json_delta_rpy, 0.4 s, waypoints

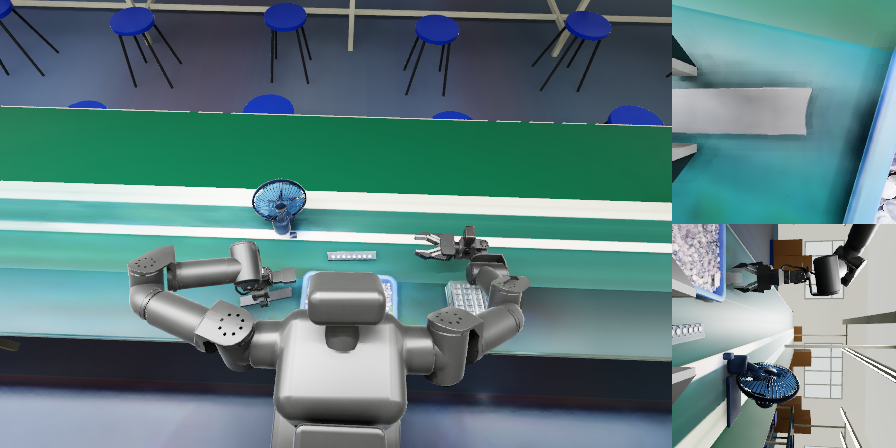R 418 -260 145, 5 100 0, 100 -5 0, 52. L 252 276 18, 0 1 -100, -97 -24 0, 51. Camera -159 9 1306, 49 2 -87, 4 -100 1

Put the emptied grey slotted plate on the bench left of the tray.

{"right": {"position": {"x": 0.0, "y": -0.1, "z": 0.1}}, "left": {"position": {"x": -1.9, "y": -0.2, "z": 12.9}, "rotation": {"roll": 0.0, "pitch": 0.2, "yaw": 0.2}, "grip": 0.49}}
